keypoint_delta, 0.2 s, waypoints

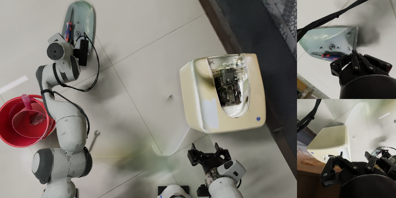R 284 931 -148, -1 88 48, -100 0 0, 88. L -318 1303 295, -3 98 21, -13 21 -97, 5. Camera 1336, 7 100 3, 100 -7 0

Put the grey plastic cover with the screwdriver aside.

R500500500495500500504500500 L500500500501499504500501495
